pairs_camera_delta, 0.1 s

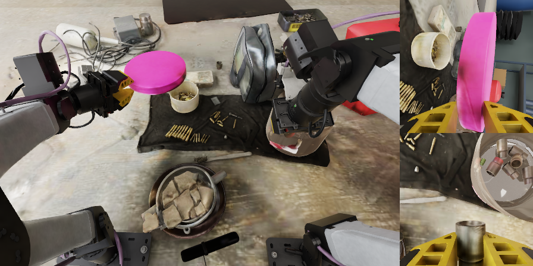R 193 -16 491, 2 28 96, 100 -10 1, 20. L -176 -116 545, 64 -39 66, 18 -77 -62, 23. Camera 548, -2 -60 -80

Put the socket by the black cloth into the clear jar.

R: position x=+13 y=-30 z=+1 rotation rx=-2.0 ry=-9.7 rz=-9.5 grip=-20 | L: position x=+0 y=+0 z=+0 grip=-23
